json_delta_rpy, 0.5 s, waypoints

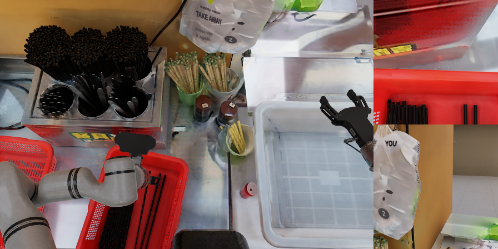R 424 -338 338, 93 22 -29, 23 -97 1, 66. L 266 153 111, 15 -2 -99, -22 -98 -1, 5. Camera 122 37 975, 35 0 -94, 0 -100 0

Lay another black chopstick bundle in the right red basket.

{"left": {"position": {"x": 18.0, "y": -6.7, "z": -74.2}, "rotation": {"roll": -2.0, "pitch": -6.0, "yaw": 0.1}, "grip": 0.00}}
